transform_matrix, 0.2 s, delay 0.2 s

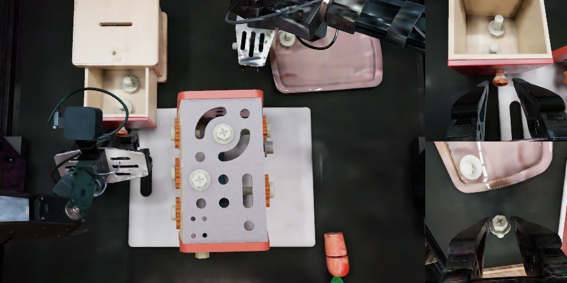R 266 -64 50, 1 -7 -100, -99 13 -2, 30. L 88 176 54, 63 -11 -77, 1 -99 14, 33. Camera 1 4 698, 12 1 -99, 0 -100 -1
right matrix: -0.127 -0.992 0.009 0.266 -0.989 0.126 -0.072 -0.064 0.071 -0.018 -0.997 0.050; gripper: 0.030
left matrix: 0.776 0.008 0.631 0.088 0.095 -0.990 -0.105 0.176 0.623 0.142 -0.769 0.054; gripper: 0.033

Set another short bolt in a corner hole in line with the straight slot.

right matrix: 0.065 -0.989 0.136 0.251 -0.984 -0.086 -0.154 -0.066 0.164 -0.124 -0.979 0.115; gripper: 0.000
left matrix: 0.772 0.024 0.635 0.082 0.123 -0.986 -0.111 0.176 0.624 0.164 -0.764 0.090; gripper: 0.034
